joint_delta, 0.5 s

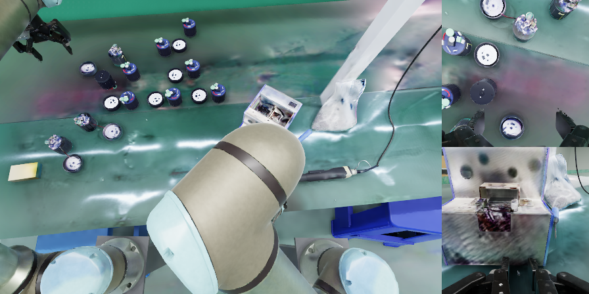R joints 138 -44 144 -210 -156 -111, 325 -108 15, 76 -51 -39, -56 -83 0, 26. L joints 99 -67 82 -105 -90 -10, 620 534 200, 0 0 -100, -34 94 0, 87. Camera 82 -2 764, 37 1 -93, 1 -100 -1

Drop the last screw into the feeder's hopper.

R500505499495499500499 L500500500500500500501
